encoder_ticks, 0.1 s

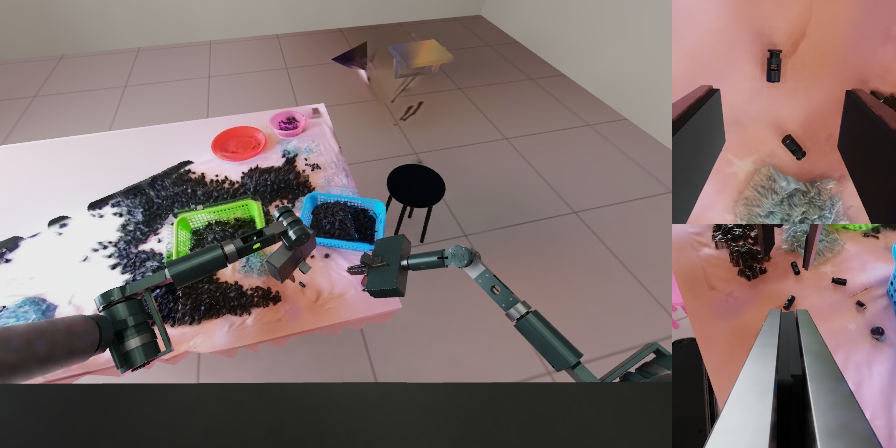R joints -80 72 58 -88 64 55 -61, 476 -48 198, 20 76 -62, 97 -25 0, 0. L joints -118 -97 151 -60 -21 81 71, 521 118 101, 0 0 -100, -80 60 0, 44. Torso joints 115. Base. Camera 109 1 911, 59 0 -80, 0 -100 0
1140,2870,2711,1049,2776,2674,1351,0,706,942,3765,1364,1805,2971,2859,44,115,0,0,2048

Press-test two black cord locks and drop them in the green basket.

1141,2872,2710,1050,2777,2675,1349,0,707,942,3765,1371,1806,2968,2860,44,115,0,0,2048
